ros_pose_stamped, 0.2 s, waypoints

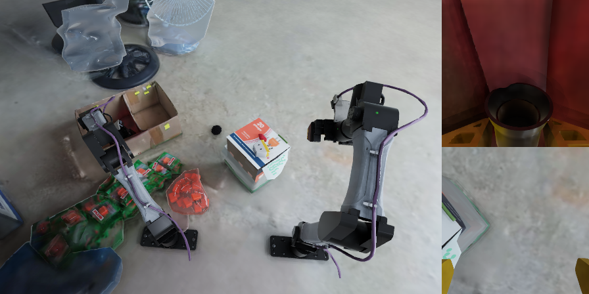R 280 -277 304, 47 0 -88, -2 -100 -1, 93. L 388 466 31, 28 -42 -86, 51 -70 50, 35. Camera -180 36 894, 56 4 -83, 7 -100 0
right_pose: {position: {x: 0.2800, y: -0.2769, z: 0.3045}, orientation: {x: -0.971, y: 0.012, z: -0.240, w: 0.001}}
right_gripper: {position: 0.0930}
left_pose: {position: {x: 0.3882, y: 0.4662, z: 0.0313}, orientation: {x: 0.918, y: 0.298, z: 0.071, w: 0.251}}
left_gripper: {position: 0.0352}

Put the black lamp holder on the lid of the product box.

right_pose: {position: {x: 0.2799, y: -0.2767, z: 0.3047}, orientation: {x: -0.971, y: 0.012, z: -0.240, w: 0.002}}
left_pose: {position: {x: 0.3861, y: 0.4681, z: 0.0333}, orientation: {x: 0.918, y: 0.299, z: 0.071, w: 0.252}}
left_gripper: {position: 0.0296}
